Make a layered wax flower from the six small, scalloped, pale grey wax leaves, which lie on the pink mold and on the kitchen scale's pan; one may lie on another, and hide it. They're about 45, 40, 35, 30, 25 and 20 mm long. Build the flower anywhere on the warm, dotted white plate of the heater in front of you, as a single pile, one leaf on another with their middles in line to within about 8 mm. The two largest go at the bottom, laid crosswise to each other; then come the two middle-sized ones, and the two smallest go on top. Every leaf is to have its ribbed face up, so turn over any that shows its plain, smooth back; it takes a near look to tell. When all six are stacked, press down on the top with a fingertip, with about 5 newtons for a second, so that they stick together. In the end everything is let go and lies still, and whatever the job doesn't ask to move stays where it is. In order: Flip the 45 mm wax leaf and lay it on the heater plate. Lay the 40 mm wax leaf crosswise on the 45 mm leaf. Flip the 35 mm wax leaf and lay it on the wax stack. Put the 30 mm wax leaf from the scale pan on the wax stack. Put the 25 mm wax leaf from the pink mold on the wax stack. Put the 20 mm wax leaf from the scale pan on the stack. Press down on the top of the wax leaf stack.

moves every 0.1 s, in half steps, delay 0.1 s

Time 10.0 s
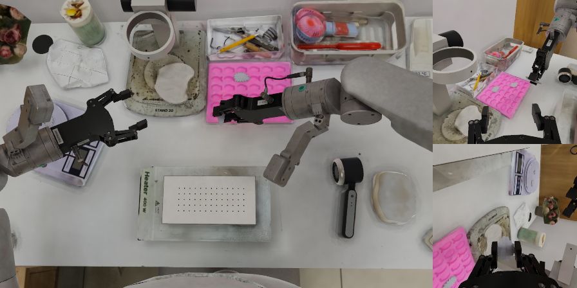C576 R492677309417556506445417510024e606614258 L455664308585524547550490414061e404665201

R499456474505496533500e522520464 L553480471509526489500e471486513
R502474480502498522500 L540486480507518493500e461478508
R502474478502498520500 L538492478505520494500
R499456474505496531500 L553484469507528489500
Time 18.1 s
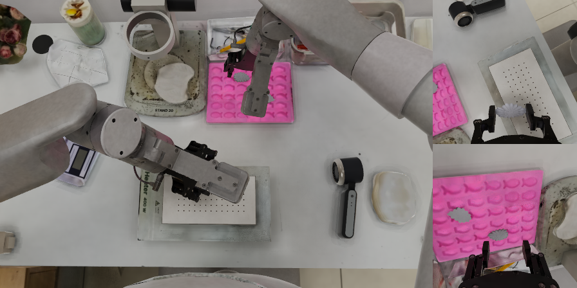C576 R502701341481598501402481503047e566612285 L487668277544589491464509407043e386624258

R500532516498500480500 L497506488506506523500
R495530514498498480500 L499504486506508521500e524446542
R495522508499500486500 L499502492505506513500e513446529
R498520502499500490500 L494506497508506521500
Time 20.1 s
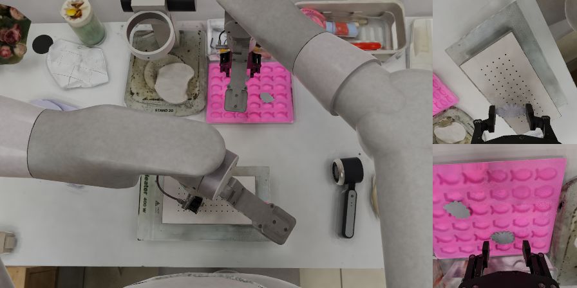C576 R502709345501600500400501503047e547616286 L485673273500600501450501413043e408597280

hold
R504510500500504500500 L500512500
R508518501 L502520502
R508520499500504500500 L500520500
R506516499 L500516498e502488500
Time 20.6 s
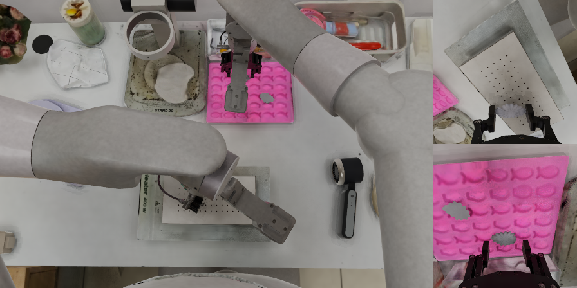C576 R502711346500600501400500505047e547617286 L485675274500600501450501413043e409597280

R504514498 L500516498e504480500
R504514498 L498512504
R502514496 L500512502
R498510496 L502508500
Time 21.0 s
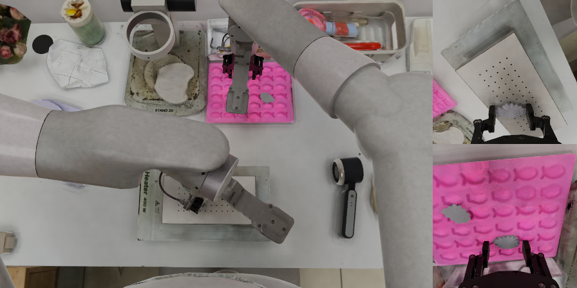C576 R503713346500600501400500506047e547618286 L485678274500600501450501413043e409596280

R498510498 L500508498e504486500
R498510498 L500510500e504482500
R500510498500502500494 L498506504500502500514
R500506498500502500494 L500502500500502500509
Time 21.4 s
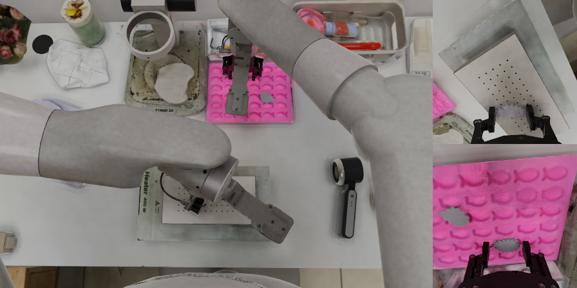C576 R503714346500600501400500506047e546619285 L485680274500600501450501413044e410594280

R500504498498500500488 L500500500500500500506
R500504498498500500488 L500500500
R498502498500500500488
R498502496500500500488
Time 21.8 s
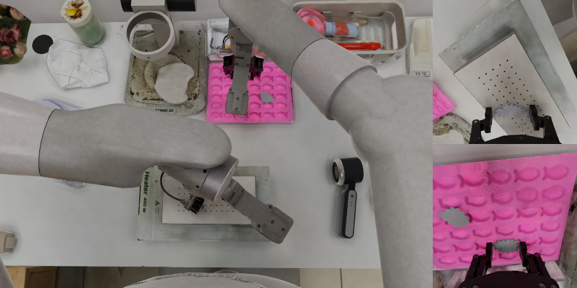C576 R503715346500600501400500507038e546619285 L485680274500600500450501414052e410594280

R498502496500500500494
R498502498498500500494
R498502498498500500494
R498502498500500500504
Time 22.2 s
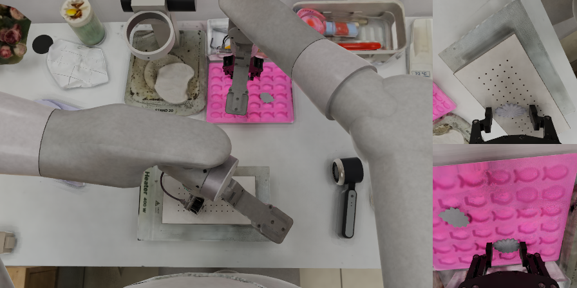C576 R503715346500600500400500507038e546619285 L485680274500600500450501414052e410594280

hold
hold
hold
hold
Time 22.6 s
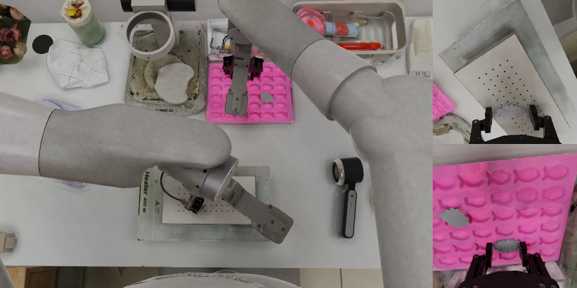C576 R503715346500600501400500507038e546619285 L485680274500600500450501414052e410594280

L500486500500500498500
L500472500499500494500
L498464502498498482500
L495466506499496470500
L487470509497496464518e400510432
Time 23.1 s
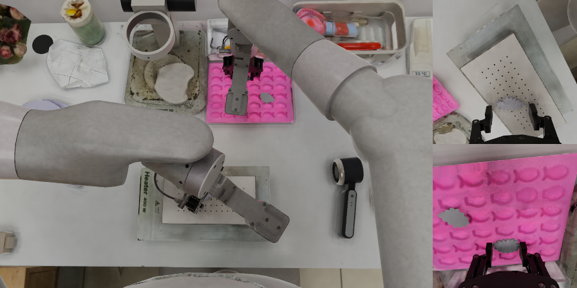C576 R503715346500600501400500507038e546619285 L485675274510600500450505413052e403594276

L481474510495496463518e399512418
R498484498 L472478519497494464512
R498466498 L468482521498494462500
R497446486502508500500 L468486519497494466500
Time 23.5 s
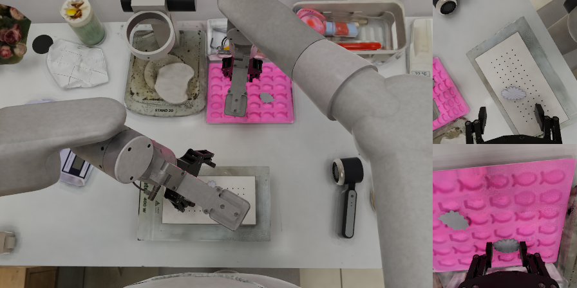C576 R503714344500600500400500507038e548618286 L482670276537593498455516412069e383597259

R497438472502514500500 L470488519497494470500
R499448472502510500500 L476492516496496478500
R497458468502510500500 L478492516498496480500
R492460453502512500500 L479490512496498476500
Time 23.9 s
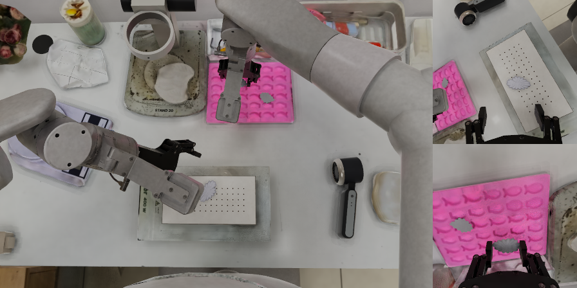C576 R501704338500600500401500514038e556612286 L477667280555583497461523411069e373601243

R491460449502512500500e530446501 L477492514496496476500
R491460447500512500500e522440500 L474494516496496476500
R496456453504510496500 L476492516496496476500
R495458451502510498500 L476492516496494476500
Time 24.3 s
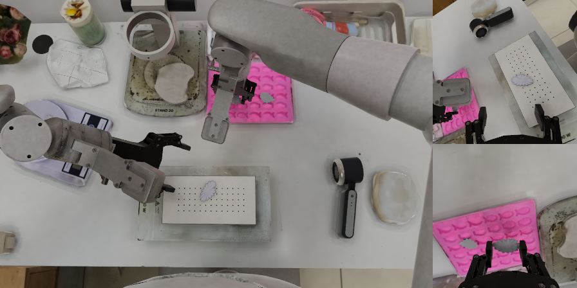C576 R498698325500600500403500523038e562604286 L473664282570572496466528410069e369603233

R491460447500512500500 L477492514496496476500
R489460447502512500500e509444495 L474492516496496476500
R489460447502510500500e501436494 L474494516496496478500
R492458455504510496500 L475494514496496476500
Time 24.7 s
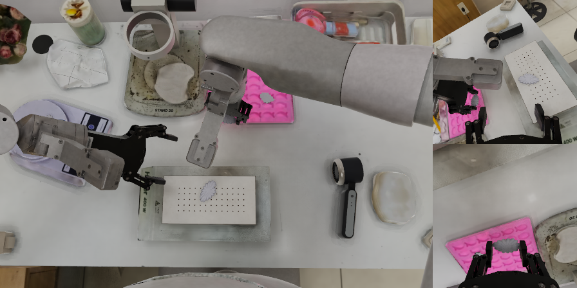C576 R495691312499600499405500532038e566597285 L469662285582558497474532409069e368604228

R487460450504512498500 L477492514496498476500
R487460447502512500500 L475494514496498478500
R487460447502510500500e495448489 L477494514498498476500
R487460447502510500500e489442489 L477494514498496476500
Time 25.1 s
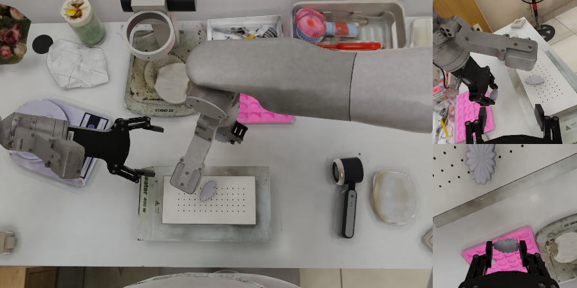C576 R493684300500600499409500540038e566590284 L464659288591541497481535408069e368605226

R488460453504510498500 L477496512496498478500
R487462449502510498500 L479494512496498476500
R483462444502510500500 L479494512496498476500
R485464448502510500500e485460489 L479496510496498478500
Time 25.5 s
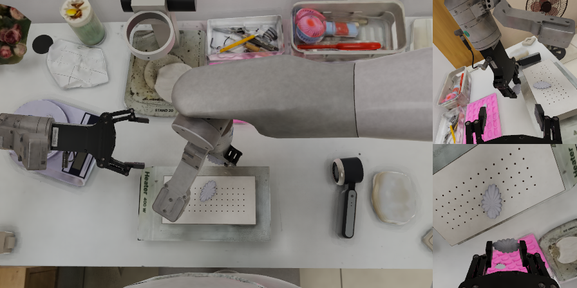C576 R490677288500600499412501548038e565582282 L460657291597524499490536407069e368606228

R489476471e485460489 L487500507497500488500
R494480483504504498500 L489502505499500490500
R494480477502506498500 L491496507499500486500e503518506
R490480475502504500500 L489500505497500488500e503518506
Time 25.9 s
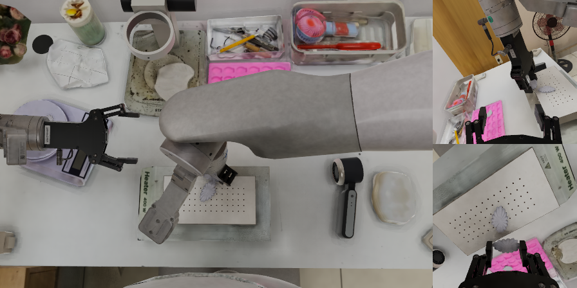C576 R489673280501600499415501553038e563576281 L456656293599512500495536407069e369608230

R490484479502504500500 L491498505499500490500
R491486485e489474491 L494498503499500492500
R493488489502502502500e489472489 L496498504499500494500
R498492500
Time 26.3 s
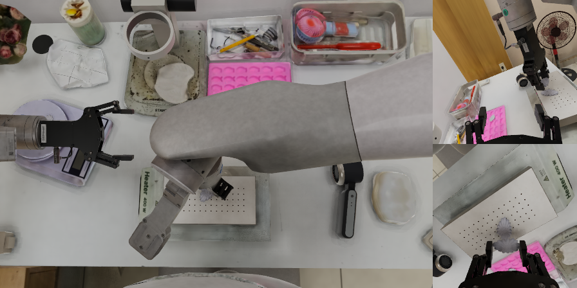C576 R487670275500600499417500555038e561574280 L454655294600505500499535406069e369611231

R498500500502502498500 L498500500500500496500
R498506500502504498500 L498498500
R496508498502504500500 L498500502500500496500
R499508494500504500500 L498498504501500494500
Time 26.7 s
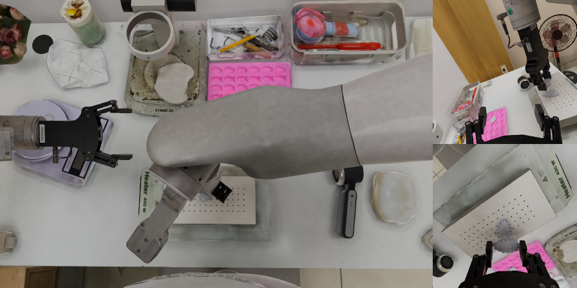C576 R487670274500600500418500557038e560573280 L454654294600503501500535406069e369611232

R499508494 L496500502499502494500
R496504498
R498502502
hold
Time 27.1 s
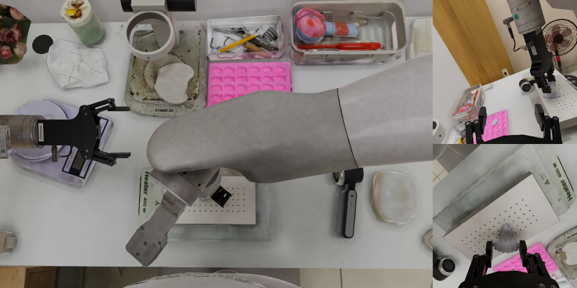C576 R487672273501600500418500558038e560574280 L453654295600499501501534406069e370612233

R498500504
R498500504
R498500504
R500498504
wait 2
R502510504
R502520504
R502520500
R500516498
